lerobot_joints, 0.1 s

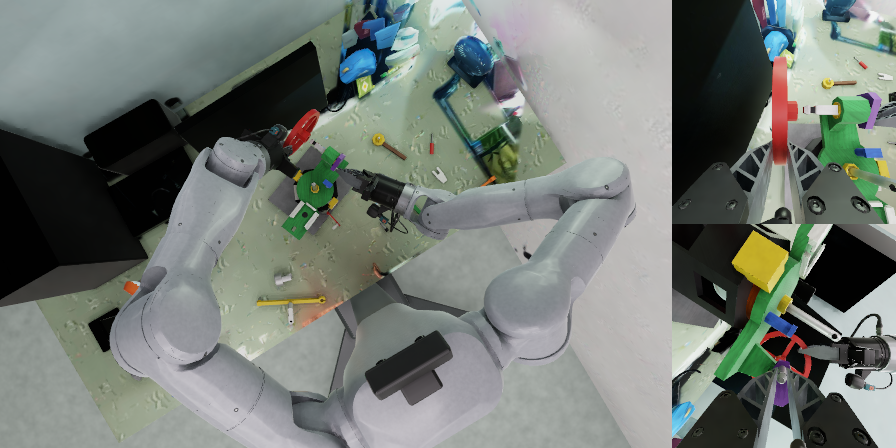R joints -48 -23 -11 -115 -59 38 -18, 385 -92 167, 81 57 -13, -20 47 86, 8. L joints -27 -79 60 -83 -109 13 -22, 492 -7 194, 18 -46 -87, -93 -37 0, 12. Camera 247 5 1154, 4 -2 -100, -50 -87 0
{"right_j1.pos": -48.3, "right_j2.pos": -23.1, "right_j3.pos": -10.7, "right_j4.pos": -114.5, "right_j5.pos": -59.4, "right_j6.pos": 38.1, "right_j7.pos": -17.8, "right_grip.pos": 9, "left_j1.pos": -27.0, "left_j2.pos": -78.5, "left_j3.pos": 59.7, "left_j4.pos": -83.4, "left_j5.pos": -109.0, "left_j6.pos": 13.2, "left_j7.pos": -22.4, "left_grip.pos": 15}

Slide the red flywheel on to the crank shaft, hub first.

{"right_j1.pos": -45.5, "right_j2.pos": -23.4, "right_j3.pos": -13.5, "right_j4.pos": -116.4, "right_j5.pos": -70.6, "right_j6.pos": 41.0, "right_j7.pos": -6.1, "right_grip.pos": 0, "left_j1.pos": -27.0, "left_j2.pos": -78.5, "left_j3.pos": 59.7, "left_j4.pos": -83.4, "left_j5.pos": -109.0, "left_j6.pos": 13.2, "left_j7.pos": -22.4, "left_grip.pos": 0}
